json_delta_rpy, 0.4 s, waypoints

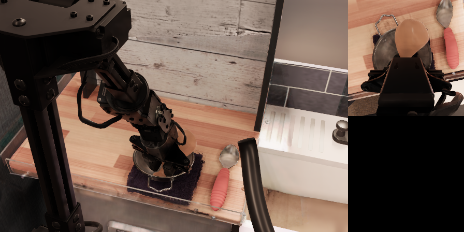R 240 -16 33, 32 -4 -95, -21 -98 -3, 18. Camera -211 -176 560, 71 23 -66, 30 -95 0

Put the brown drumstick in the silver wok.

{"arm": {"position": {"x": -0.6, "y": 1.9, "z": 12.0}, "rotation": {"roll": 1.0, "pitch": 4.0, "yaw": 0.0}, "grip": 0.00}}
